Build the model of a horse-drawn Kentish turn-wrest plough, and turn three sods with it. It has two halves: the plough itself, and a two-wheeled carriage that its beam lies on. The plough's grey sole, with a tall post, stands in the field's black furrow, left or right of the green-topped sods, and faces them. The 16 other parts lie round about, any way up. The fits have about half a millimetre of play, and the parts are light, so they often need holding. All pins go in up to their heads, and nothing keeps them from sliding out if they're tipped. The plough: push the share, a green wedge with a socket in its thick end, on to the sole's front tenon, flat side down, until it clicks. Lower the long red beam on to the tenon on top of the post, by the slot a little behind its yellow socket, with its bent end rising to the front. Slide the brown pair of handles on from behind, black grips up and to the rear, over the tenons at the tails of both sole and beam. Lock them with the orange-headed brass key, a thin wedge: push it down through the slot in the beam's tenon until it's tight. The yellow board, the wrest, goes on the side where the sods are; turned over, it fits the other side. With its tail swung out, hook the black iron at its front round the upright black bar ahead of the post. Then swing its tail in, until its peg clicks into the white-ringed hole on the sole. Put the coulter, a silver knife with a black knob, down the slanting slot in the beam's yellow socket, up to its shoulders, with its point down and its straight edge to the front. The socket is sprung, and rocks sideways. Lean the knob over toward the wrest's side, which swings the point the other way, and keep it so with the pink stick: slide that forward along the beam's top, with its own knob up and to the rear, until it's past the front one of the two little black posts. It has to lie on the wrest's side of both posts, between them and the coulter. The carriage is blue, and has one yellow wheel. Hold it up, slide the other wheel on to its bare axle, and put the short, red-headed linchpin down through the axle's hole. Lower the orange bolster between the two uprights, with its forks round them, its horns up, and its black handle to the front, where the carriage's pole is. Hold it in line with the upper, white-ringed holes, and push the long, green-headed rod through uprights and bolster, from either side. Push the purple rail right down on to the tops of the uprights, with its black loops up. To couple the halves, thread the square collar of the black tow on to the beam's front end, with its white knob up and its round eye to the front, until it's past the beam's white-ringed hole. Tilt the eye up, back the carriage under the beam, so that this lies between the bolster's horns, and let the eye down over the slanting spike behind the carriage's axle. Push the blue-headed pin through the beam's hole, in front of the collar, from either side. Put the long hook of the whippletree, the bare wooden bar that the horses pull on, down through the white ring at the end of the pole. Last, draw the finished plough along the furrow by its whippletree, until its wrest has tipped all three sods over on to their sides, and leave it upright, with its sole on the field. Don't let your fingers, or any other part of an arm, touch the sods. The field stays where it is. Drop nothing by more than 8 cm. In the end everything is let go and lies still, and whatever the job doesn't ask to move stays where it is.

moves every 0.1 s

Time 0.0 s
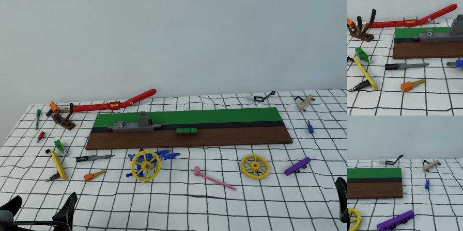C544 R585588303505514599600495495100 L435595300502530595600501497100

L496487508491497497490
L492473516482493494490
L484465538473488491481
L477466555468484489485
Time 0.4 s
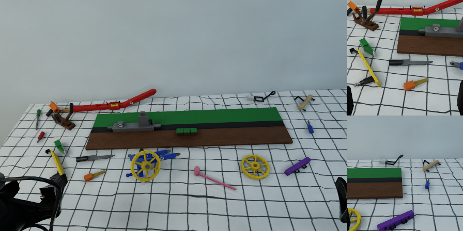C544 R585588303505514599600495495100 L432587308498550586600495506080

L472484568467482489482
L470499572469481491488
L468518569471482493485
L466528567473482494489
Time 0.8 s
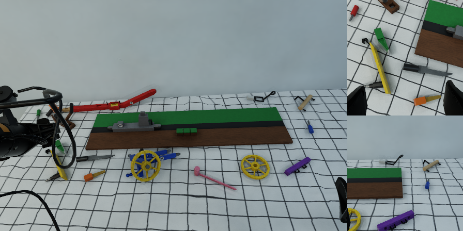C544 R585588303505514599600495495100 L423586332489578561595491529059

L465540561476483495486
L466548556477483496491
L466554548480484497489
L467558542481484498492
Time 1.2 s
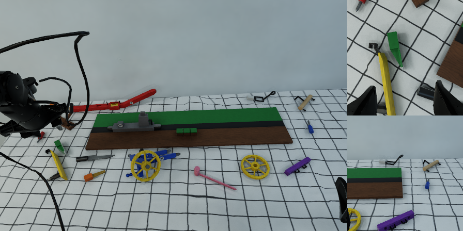C544 R585588303505514599600495495100 L413603351484592536588496547043

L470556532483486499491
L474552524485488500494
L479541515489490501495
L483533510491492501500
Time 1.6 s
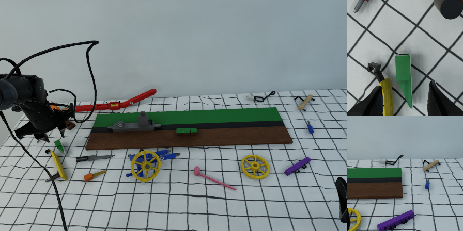C544 R585588303505514599600495495100 L405620359481596519582505558034

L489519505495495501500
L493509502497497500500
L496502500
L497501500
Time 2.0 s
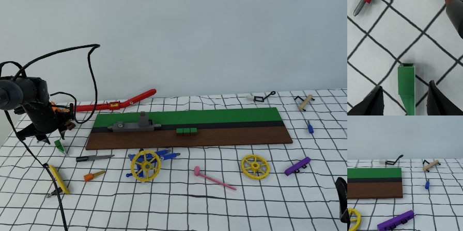C544 R585588303505514599600495495100 L404623360481597516580506560034

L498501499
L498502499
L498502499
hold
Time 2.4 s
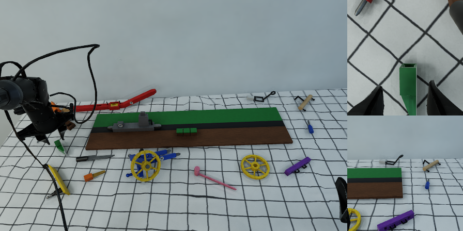C544 R585588303505514599600495495100 L403623360481597515580507560034

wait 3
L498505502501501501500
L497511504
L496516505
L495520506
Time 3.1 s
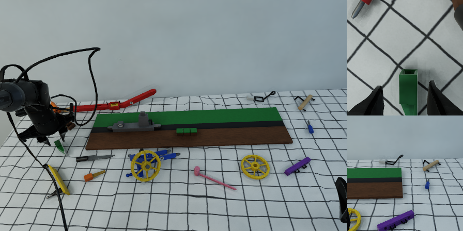C544 R585588303505514599600495495100 L402627361480597514580507560034

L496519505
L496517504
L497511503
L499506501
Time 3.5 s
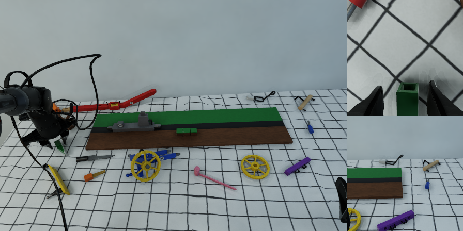C544 R585588303505514599600495495100 L401631362480597514580507560034

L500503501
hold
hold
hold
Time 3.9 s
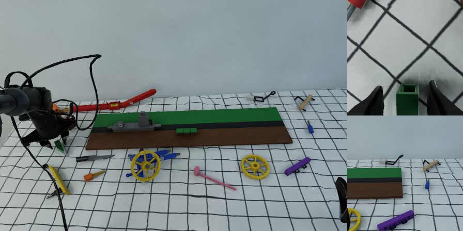C544 R585588303505514599600495495100 L401632362480597515580507560034

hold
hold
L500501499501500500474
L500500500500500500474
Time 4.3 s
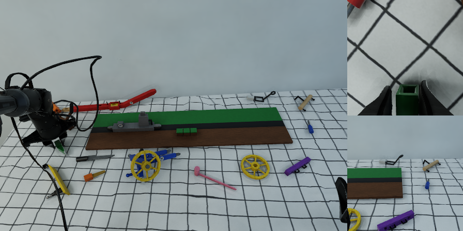C544 R585588303505514599600495495100 L401632362480597516580507560018

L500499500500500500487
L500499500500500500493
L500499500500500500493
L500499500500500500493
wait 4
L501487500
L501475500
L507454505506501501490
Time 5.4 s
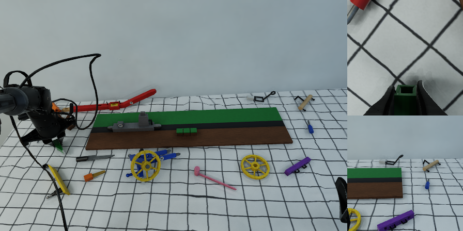C544 R585588303505514599600495495100 L401629361480597515579507560015

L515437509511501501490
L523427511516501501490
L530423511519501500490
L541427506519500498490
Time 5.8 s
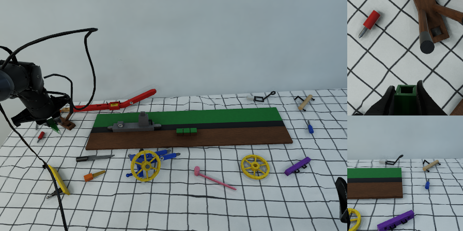C544 R585588303505514599600495495100 L407606365478592531580499560015

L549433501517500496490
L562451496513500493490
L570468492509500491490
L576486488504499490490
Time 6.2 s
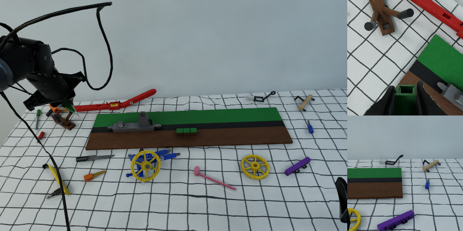C544 R585588303505514599600495495100 L427591365484588545579484559015

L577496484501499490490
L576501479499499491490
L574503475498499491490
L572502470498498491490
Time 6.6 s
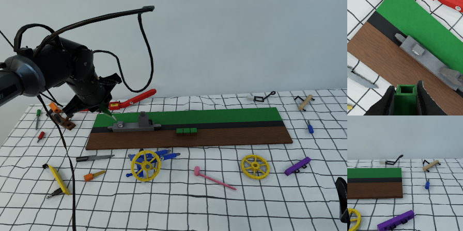C544 R585588303505514599600495495100 L452592358493590543577478560015

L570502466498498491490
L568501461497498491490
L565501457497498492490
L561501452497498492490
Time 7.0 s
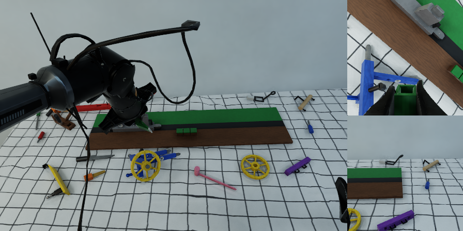C544 R585588303505514599600495495100 L475593346500592540573473562015

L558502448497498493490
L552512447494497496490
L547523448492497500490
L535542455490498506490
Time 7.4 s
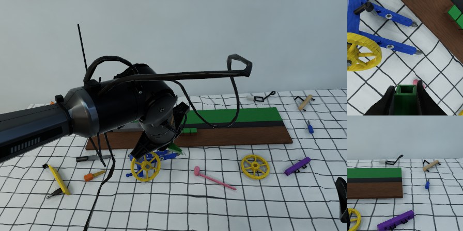C544 R585588303505514599600495495100 L494597329504593535571473565015

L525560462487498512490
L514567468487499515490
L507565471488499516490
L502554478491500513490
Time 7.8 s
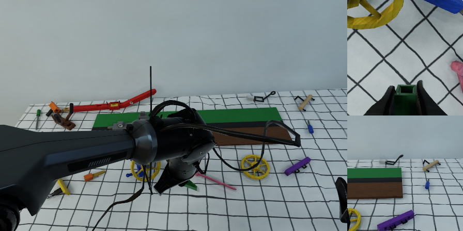C544 R585588303505514599600495495100 L499617319489597522572492569015

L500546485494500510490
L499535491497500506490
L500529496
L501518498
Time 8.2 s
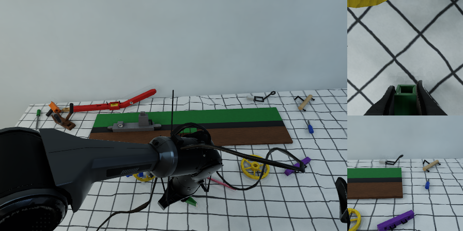C544 R585588303505514599600495495100 L498628317482597518572500569015

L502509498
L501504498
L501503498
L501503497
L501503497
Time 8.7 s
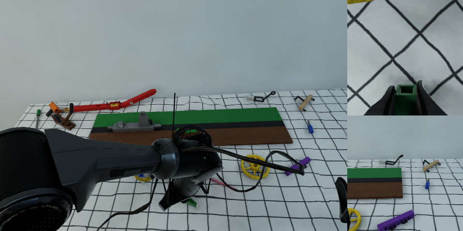C544 R585588303505514599600495495100 L498629316482597518572500569015

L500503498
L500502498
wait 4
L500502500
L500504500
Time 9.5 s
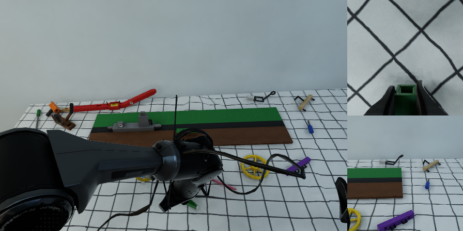C544 R585588303505514599600495495100 L499630316482597518573500569015

L500506500
L500507501
L500505501
L500502501
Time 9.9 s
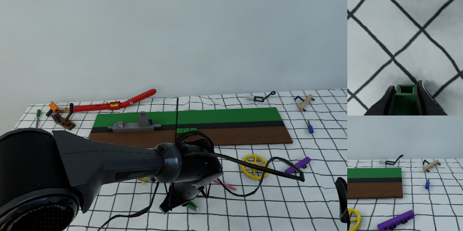C544 R585588303505514599600495495100 L499632316482597518573500569015

hold
hold
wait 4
L500501500500500499514
L500501500500500499512
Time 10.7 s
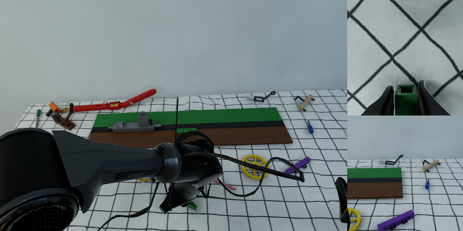C544 R585588303505514599600495495100 L499632316483597519573500568022

L499500500500500500508
hold
hold
hold
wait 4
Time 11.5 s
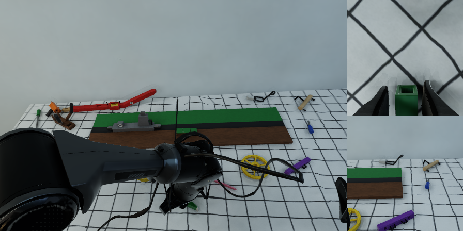C544 R585588303505514599600495495100 L499632316483597518573500568026

hold
hold
hold
L503488498
L505476495
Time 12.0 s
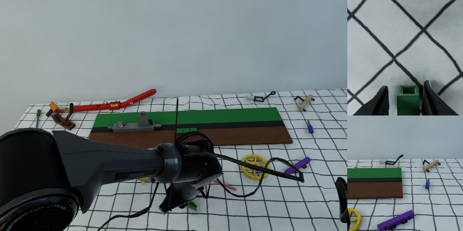C544 R585588303505514599600495495100 L498631316481597518572501569026

L504455502503500494500
L504439508505501488500
L497429515508502483500
L490426521510503480500
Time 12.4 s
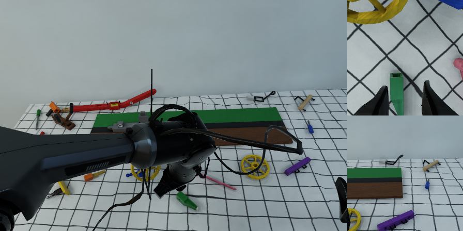C544 R585588303505514599600495495100 L498612320494596525572487568026

L473437530509504483500
L461450536509506486500
L449472541506507492500
L444488542505509495500
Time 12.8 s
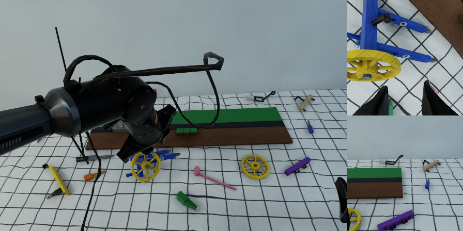C544 R585588303505514599600495495100 L483597333506594533571473565026

L439496540506509498500
L437497538507508499500
L435494534509507501500
L433492531511506502500
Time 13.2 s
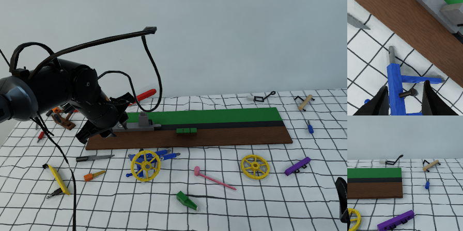C544 R585588303505514599600495495100 L459597345508593536575471559026

L430490525512506503500
L428489521513505504500
L426490515512504506500
L425492511512502508500
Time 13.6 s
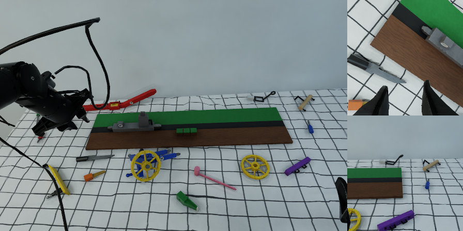C544 R585588303505514599600495495100 L433596350504589545579469553026

L429507506507501508500
L432521504503501507500
L447541501496501504500
L459557499490500500500
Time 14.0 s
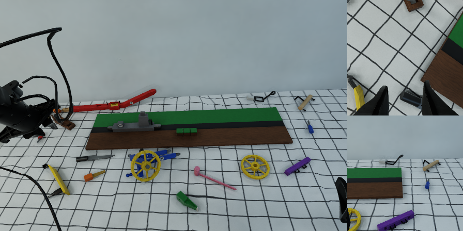C544 R585588303505514599600495495100 L411604350499590544581475554026

L472558496489500498500
L480552495491500497500
L486538496494500498500
L490528498496499498500
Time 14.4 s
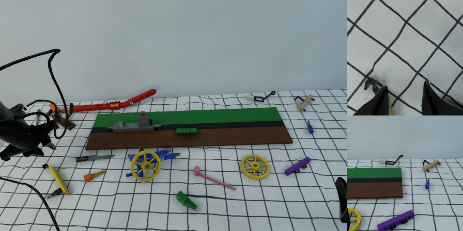C544 R585588303505514599600495495100 L405619347501595532580480556026

L494516500
L497507502
L499502504
L500501505
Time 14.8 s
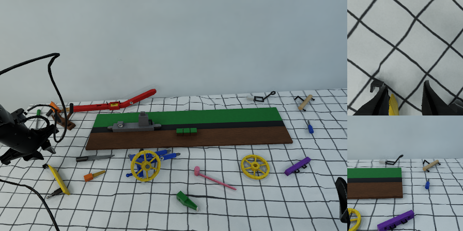C544 R585588303505514599600495495100 L404623346502596529580481557026

L500501505
L500501504
L500501503
L500501502
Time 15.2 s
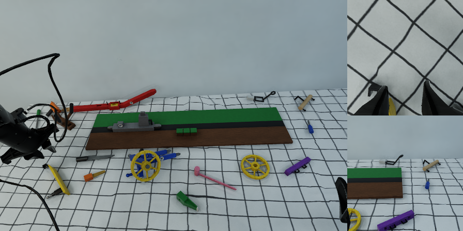C544 R585588303505514599600495495100 L403623347502595531580480557026

hold
hold
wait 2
L502492492498499498500
L503484485495498495500
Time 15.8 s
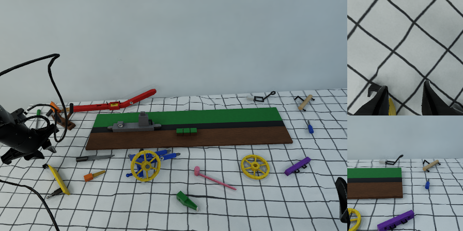C544 R585588303505514599600495495100 L403623347503595530579479557026

L506491476489497491500
L508500472485497488500
L508505476486497489500
L506508481488497491500
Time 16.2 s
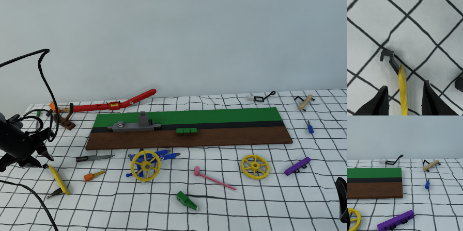C544 R585588303505514599600495495100 L405623339512598517576480562026

L504505488492498494500
L503501494496499497500
L501498498
L501498499
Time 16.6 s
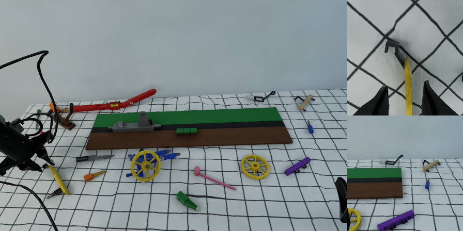C544 R585588303505514599600495495100 L406624337515598513575480563026

L501498499
L501498499
L501498500
hold
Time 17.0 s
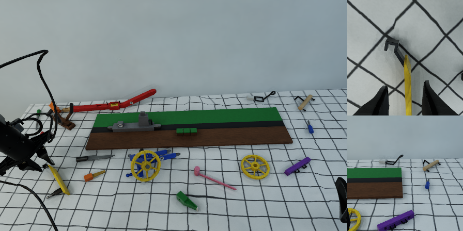C544 R585588303505514599600495495100 L406624337515598513574480564026

hold
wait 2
L501509501
L503518502
L504524503
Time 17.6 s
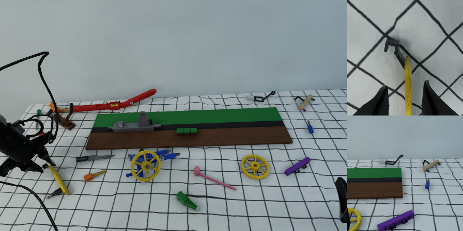C544 R585588303505514599600495495100 L406626337516598512573480565026

L504526503
L504518503
L503510502
L503504501
